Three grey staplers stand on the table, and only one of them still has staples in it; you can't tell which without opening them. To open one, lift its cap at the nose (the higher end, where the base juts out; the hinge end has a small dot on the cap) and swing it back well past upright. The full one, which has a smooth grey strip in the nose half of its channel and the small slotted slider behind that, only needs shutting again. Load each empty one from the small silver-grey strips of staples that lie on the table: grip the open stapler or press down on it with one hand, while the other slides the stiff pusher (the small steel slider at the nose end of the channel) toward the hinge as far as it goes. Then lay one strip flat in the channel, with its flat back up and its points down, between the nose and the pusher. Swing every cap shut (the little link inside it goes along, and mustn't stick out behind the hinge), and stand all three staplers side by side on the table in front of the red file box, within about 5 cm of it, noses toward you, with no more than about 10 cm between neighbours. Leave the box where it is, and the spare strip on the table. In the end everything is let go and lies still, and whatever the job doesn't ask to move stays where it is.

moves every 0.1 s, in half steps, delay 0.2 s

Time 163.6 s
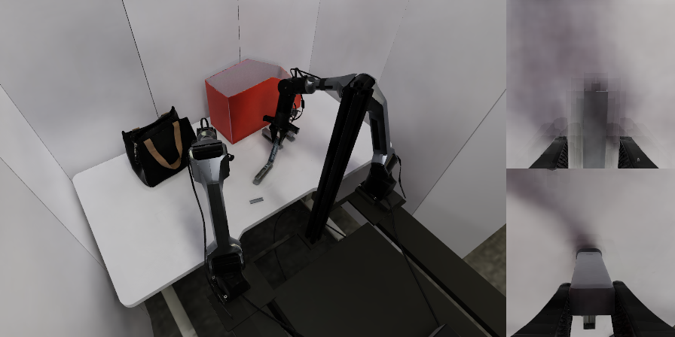C551 R527727464485595473582498443023 L464748442497600505595502531027

L499514502
L500514500
L500514500
L500514500
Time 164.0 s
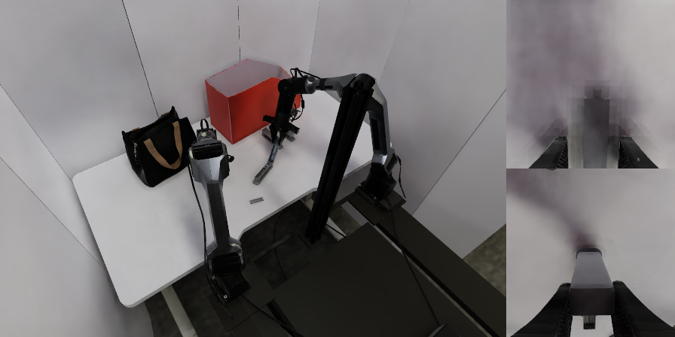C551 R527727464485595473582498443023 L463750443497600506595501532027

L500500500500500500500
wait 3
L500498500
L500492500
L500494500
L499494502
L500494500
L500494500
L500494500
L500494500
L500494500
L500496500
L499496502
L499496502
hold
L500498500500500500482
L500498500500500500482
L500498500500500500490
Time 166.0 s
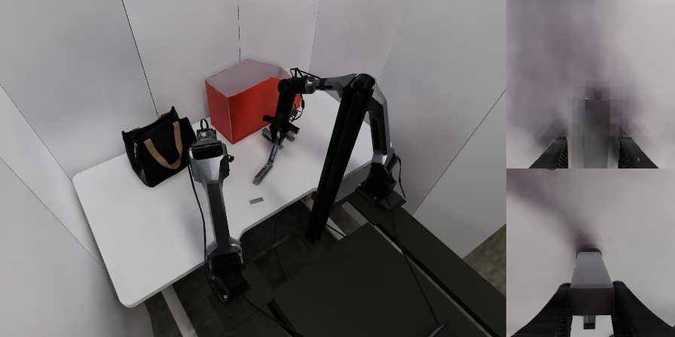C551 R527727464485595473582498443023 L463749443497600506595501532024

hold
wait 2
L502490501
L502480501
L500462500
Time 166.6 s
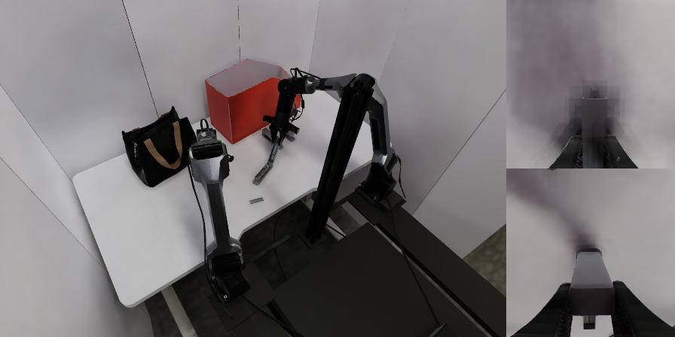C551 R527727464485595473582498443023 L463749443496600506595502532011

L500450500
L500462500
L503482499
hold
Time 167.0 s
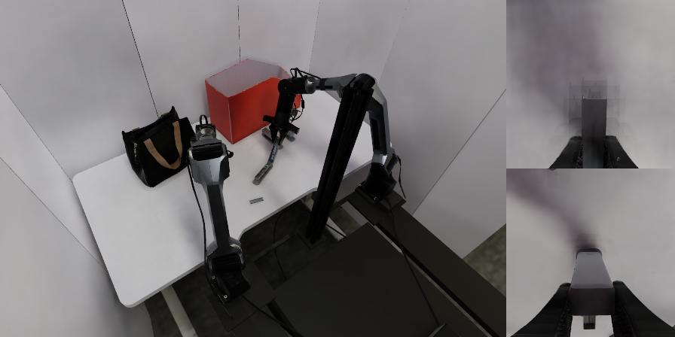C551 R527727464485595473582498443023 L463743443496600506595502532011

L503502499
hold
hold
hold
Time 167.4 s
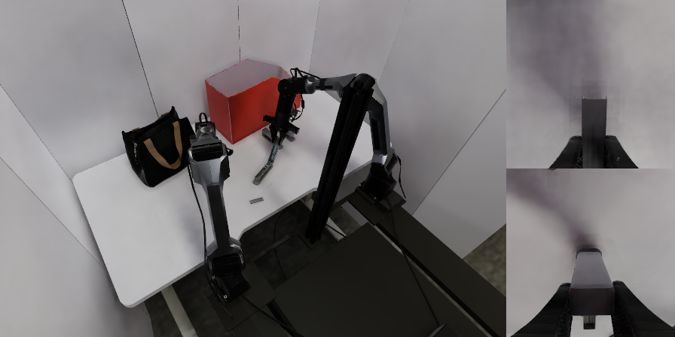C551 R527727464485595473582498443023 L463741443496600506595502532011

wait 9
L508482498498504499500
L518460497498510499500
L544460495497524498500
L567466495496536495500
L584478494496544495500
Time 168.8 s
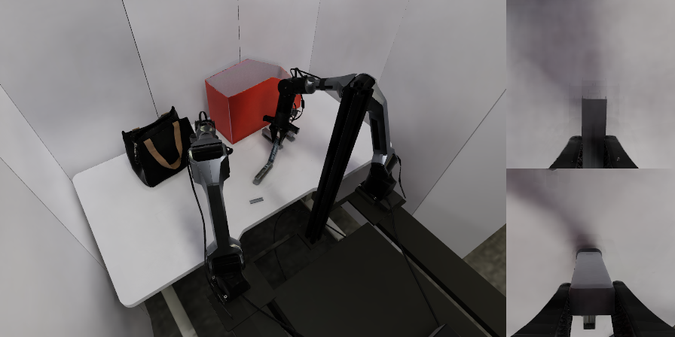C551 R527727464485595473582498443023 L463739442496600504595502530011

L590488493495546492500
L591490494495546492500
L591490491496546491500
L591490491496546491500
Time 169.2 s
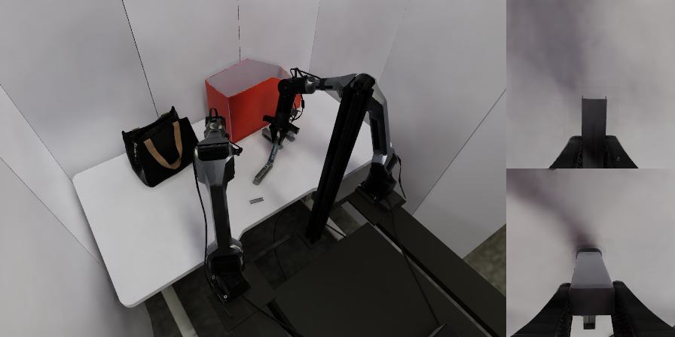C551 R527727464485595473582498443023 L473737442499600502599501511011

L591492491496546491500
L591494491498546489500
L591496491498546489500
L585500490498544489500
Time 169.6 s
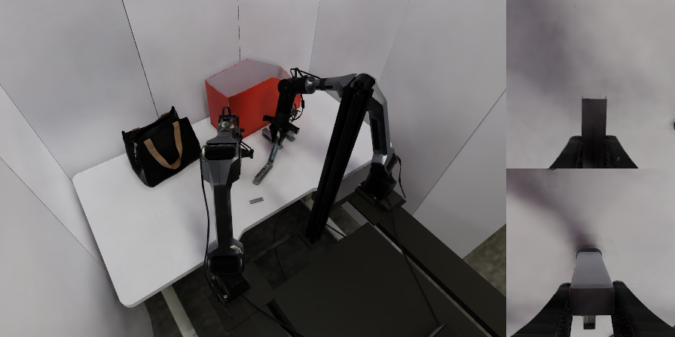C551 R527727464485595473582498443023 L487736440503600499599497485011

L575502491496538491500
L563502490496532491500
L542500494497520493500
L535506494499516494500
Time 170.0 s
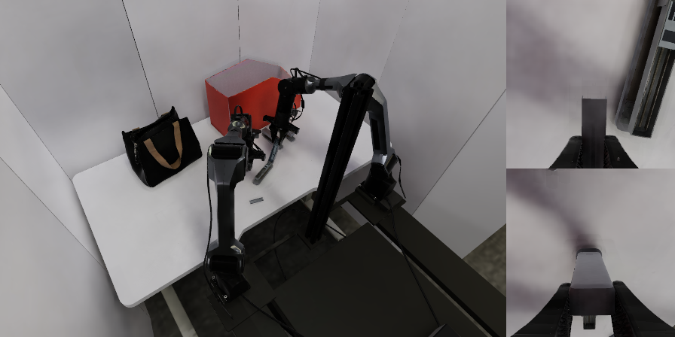C551 R527727464485595473582498443023 L501735439508600496592491461011

L529510495499514494500
L531514496499512494500
L528516497500512496500
L527514498500510496500
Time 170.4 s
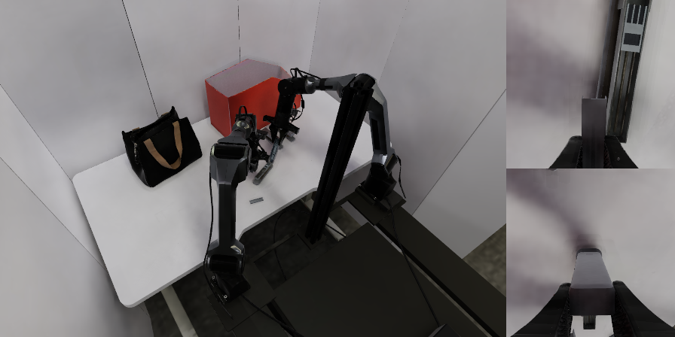C551 R527727464485595473582498443023 L505736439510599494588489453011

L527512498500510496500
L526512500500508496500
L525512502502508497500
L519506503502506497500
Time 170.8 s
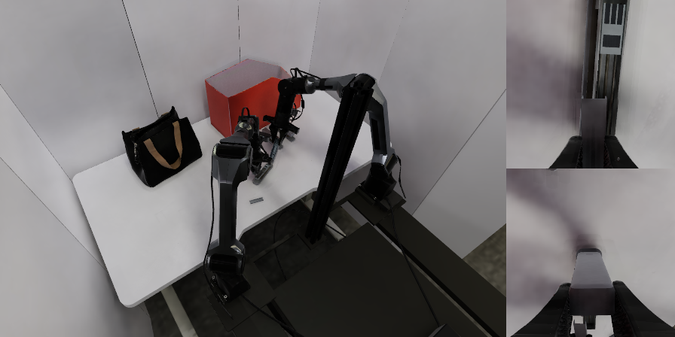C551 R527727464485595473582498443023 L507738437510599492585487449011

L517502504
L514500504
L512500503
L512500503
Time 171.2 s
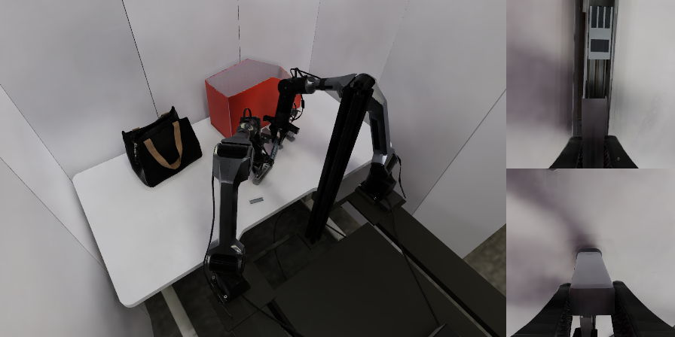C551 R527727464485595473582498443023 L509739437511599491584486447011

L512502503
L510502504
L506502502
L503500502
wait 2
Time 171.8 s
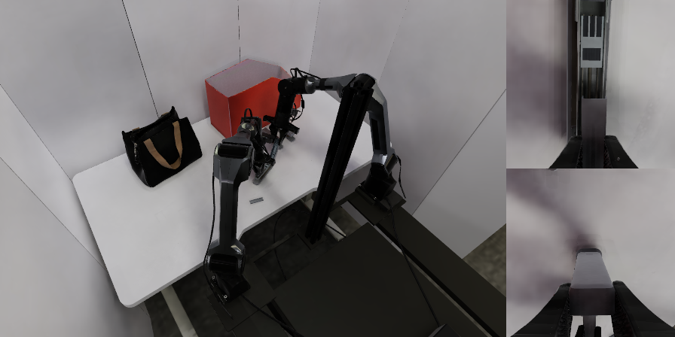C551 R527727464485595473582498443023 L510739438512599492583486446011

hold
L502504504
L506506506502500501500
L506510506
L503510502
L499510502
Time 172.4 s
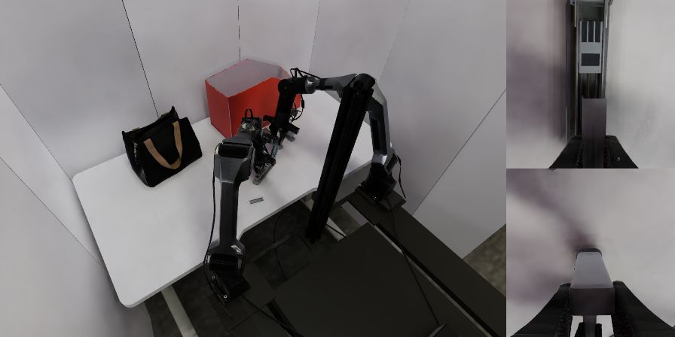C551 R527727464485595473582498443023 L511740438512599492583486446011

L496510502
L494508501
L493508500
L489506502
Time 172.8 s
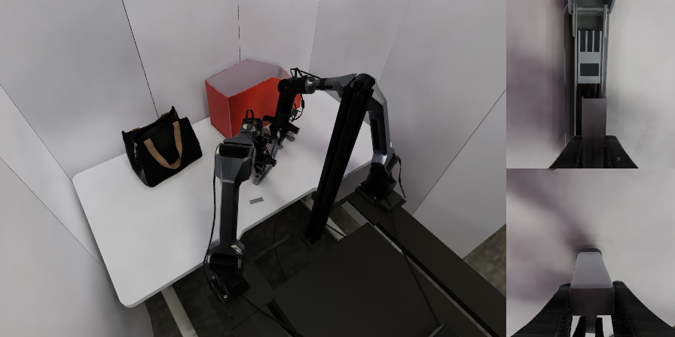C551 R527727464485595473582498443023 L512741439512599493583486445011

L488504504
L489504502
L492504502
L492504502
